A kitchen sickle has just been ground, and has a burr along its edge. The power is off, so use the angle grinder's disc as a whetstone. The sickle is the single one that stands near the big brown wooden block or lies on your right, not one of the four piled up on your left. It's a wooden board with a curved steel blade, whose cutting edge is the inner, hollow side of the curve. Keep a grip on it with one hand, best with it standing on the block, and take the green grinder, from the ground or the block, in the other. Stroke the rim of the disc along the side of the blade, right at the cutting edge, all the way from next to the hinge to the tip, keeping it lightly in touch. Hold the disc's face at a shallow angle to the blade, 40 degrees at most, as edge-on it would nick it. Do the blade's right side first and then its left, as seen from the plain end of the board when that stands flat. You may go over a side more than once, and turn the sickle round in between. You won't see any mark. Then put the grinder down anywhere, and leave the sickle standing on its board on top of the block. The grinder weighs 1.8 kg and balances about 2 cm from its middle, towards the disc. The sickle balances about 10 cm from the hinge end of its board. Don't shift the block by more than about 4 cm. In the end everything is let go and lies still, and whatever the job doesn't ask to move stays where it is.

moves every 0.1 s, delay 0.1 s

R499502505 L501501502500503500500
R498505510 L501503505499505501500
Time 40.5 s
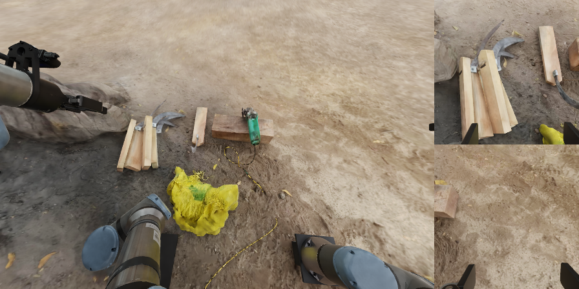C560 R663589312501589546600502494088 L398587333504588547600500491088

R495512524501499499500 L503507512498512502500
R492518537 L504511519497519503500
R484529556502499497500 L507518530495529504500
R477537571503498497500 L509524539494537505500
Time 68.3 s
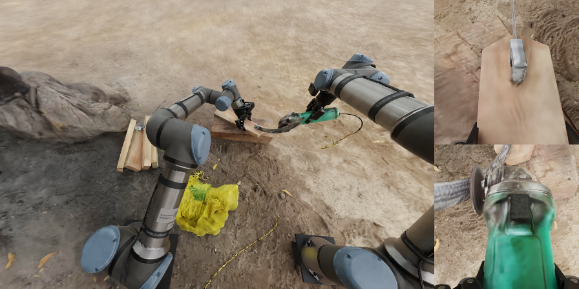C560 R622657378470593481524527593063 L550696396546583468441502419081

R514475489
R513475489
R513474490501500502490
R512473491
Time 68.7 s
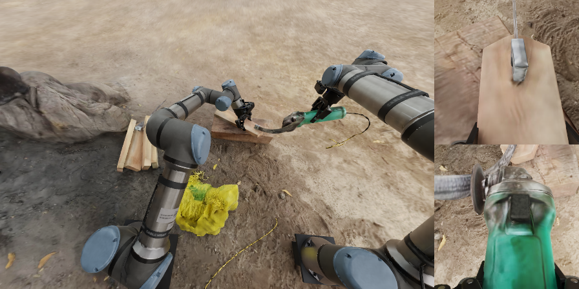C560 R624653376469593481523527593064 L550696396546583468441502419081

R512473491
R512473491
R512473491501500501490
R511472491502501502490
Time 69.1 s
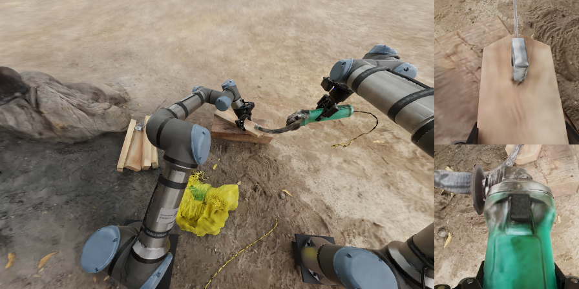C560 R627647374468593481523527593064 L550696396546583468441502419081

R511472491
R511472491
R510472491
R510472492501500502490
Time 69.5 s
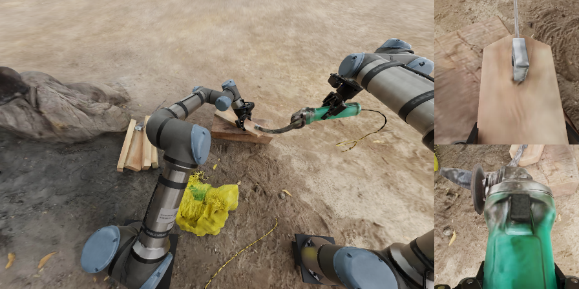C560 R630641372466593482523526594064 L550696396546583468441502419081

R510472492
R510472492
R510472491
R510472491501500502490
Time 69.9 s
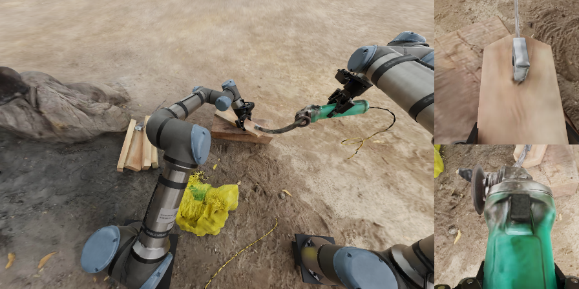C560 R632635370465592482523526594064 L550696396546583468441502419081

R509472491
R508475492
R508477493
R506482495
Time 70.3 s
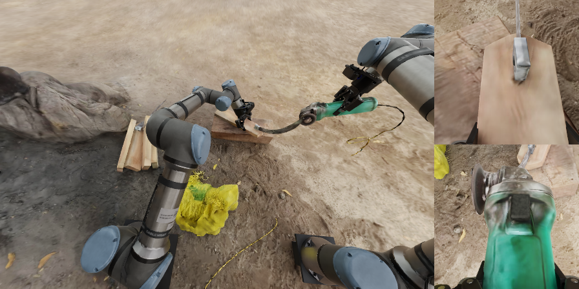C560 R634629368464592483523526594064 L550696396546583468441502419081

R505486496
R503490498
R502493499
R501495499
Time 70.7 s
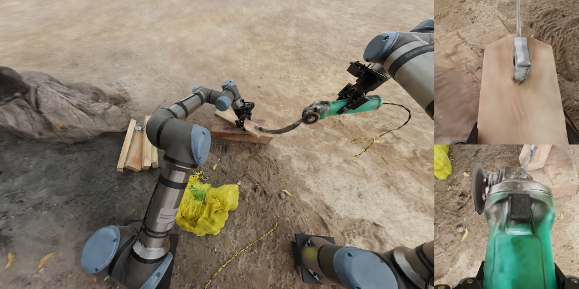C560 R635626367464592483523526594064 L550696396546583468441502419081

R501496500
R501497500
R501497500
R501498500
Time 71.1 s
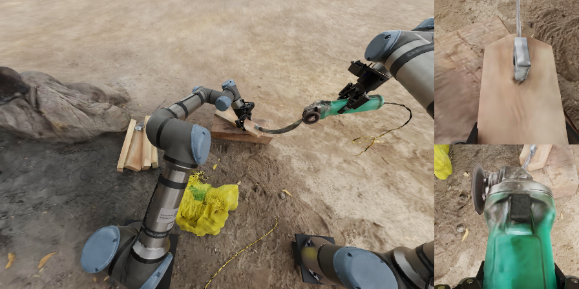C560 R635625367464592483523526594064 L550696396546583468441502419081

hold
hold
hold
hold
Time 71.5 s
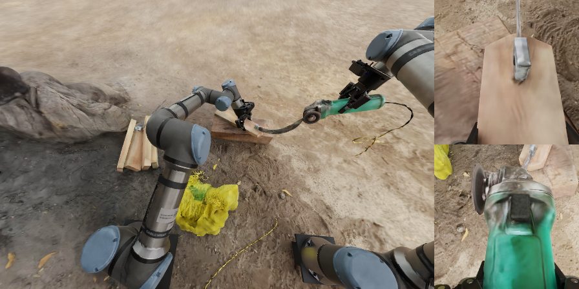C560 R635625367464592483523526594064 L550696396546583468441502419081

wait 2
R502498502
R505496504
R510494502501501501490
R516494500502501502490
R522498489503502503490
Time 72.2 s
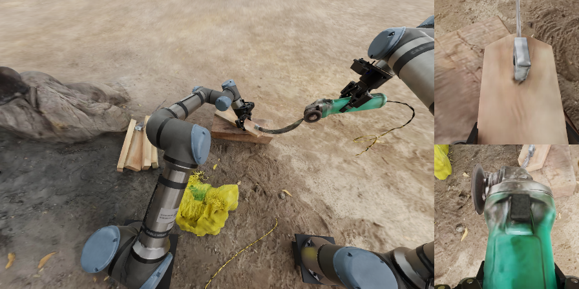C560 R637623367464592484523525594064 L550696396546583468441502419081

R526501478504503505490
R531510466506505507490
R535518457508506508490
R533534457509506509490
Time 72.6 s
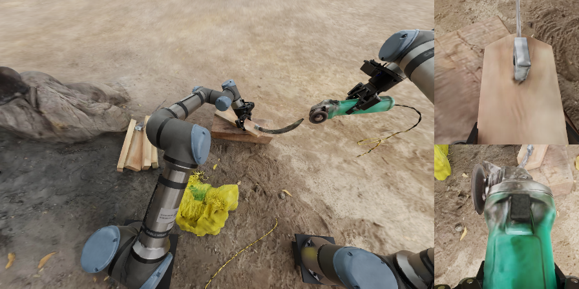C560 R644625360458590490525522594064 L550696396546583468441502419081

R530548460509507510490
R522567470509506509490
R515581479508506509490
R508592487507505508490
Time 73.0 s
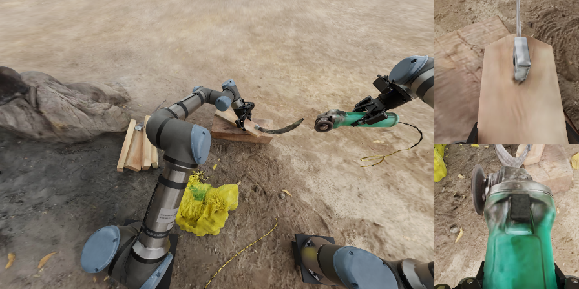C560 R650637353452588498528517594064 L550696396546583468441502419081

R504599493507505507490
R501605495506505507490
R499606497506505507490
R499607497506505507490
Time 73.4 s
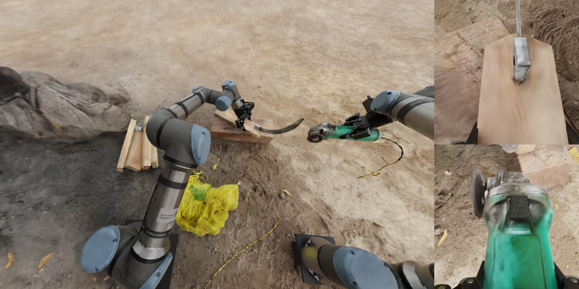C560 R651660352447585506531513594063 L550696396546583468441502419081

R498607498506505507490
R498607498506504507490
R498606498506504507490
R498598497505504507490
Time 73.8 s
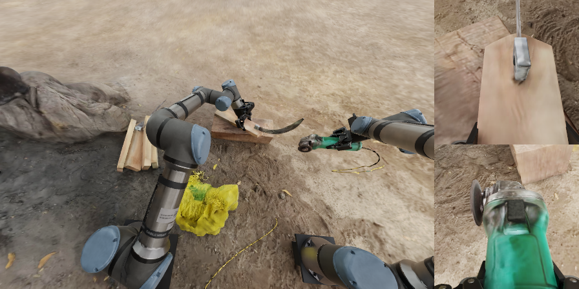C560 R651685352443581512534510593062 L550696396546583468441502419081

R498591497505504507490
R498577497504503505490
R498564497503503504490
R498550497502502503490
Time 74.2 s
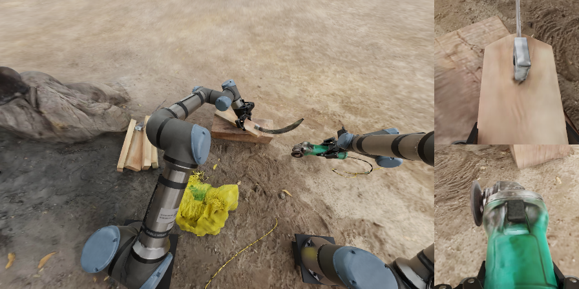C560 R651705352439578518536507593062 L550696396546583468441502419081

R498539498
R498530498
R498524498
R499518498
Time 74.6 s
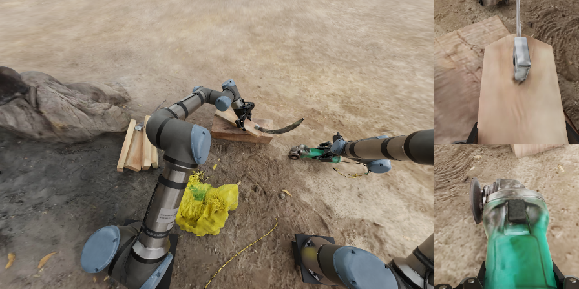C560 R651714352439576519537507593062 L550696396546583468441502419081

R499512498
R499508498
R499505498
R499504498
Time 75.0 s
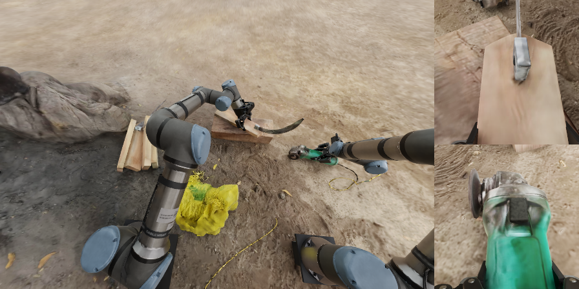C560 R651716352438576519537507592062 L550696396546583468441502419081

R499503498
R499503498
R499503498
R499502498
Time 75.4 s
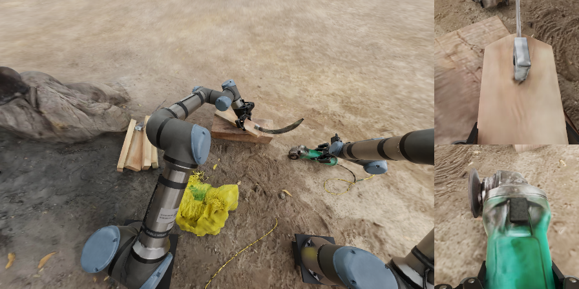C560 R651716352438576520538507592062 L550696396546583468441502419081

R499502498
R499502498
R499502498
R499502498
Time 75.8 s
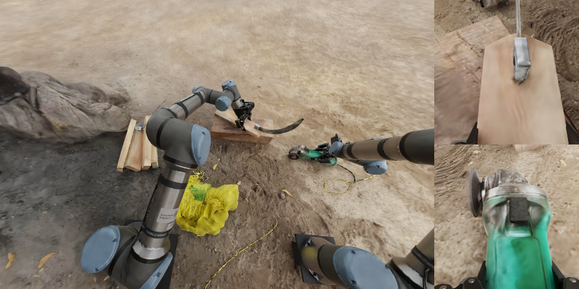C560 R651716352438576520538507592062 L550696396546583468441502419081

R499502498
R499501498
R499501499
R499501499
R499501499
R499501499499499500526 L500500500500500500514
R499501498499499500526 L500500500500500500507
R499501498499499500526 L500500500500500500507
R499501498499500500526 L500500500500500500507
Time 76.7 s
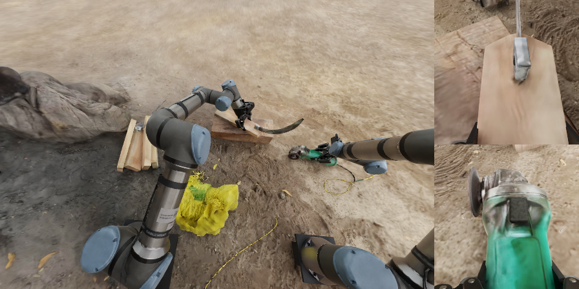C560 R651716352438576519537507592065 L550696396546583468441502419081

R499501499500500499522 L500500500500500500507
R500501500500500499505
hold
hold
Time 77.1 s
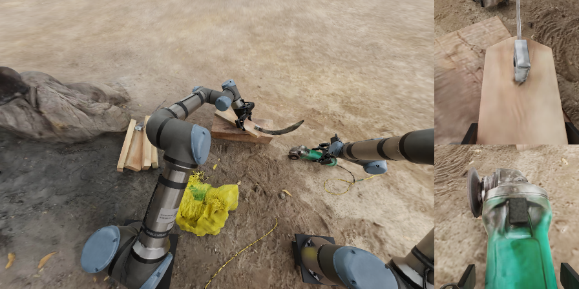C560 R651717351439577519537507593088 L550696396546583468441502419088

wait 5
R501495500 L499497501
R502492499 L498493502
R504483498 L495484504
R507475497 L493475505
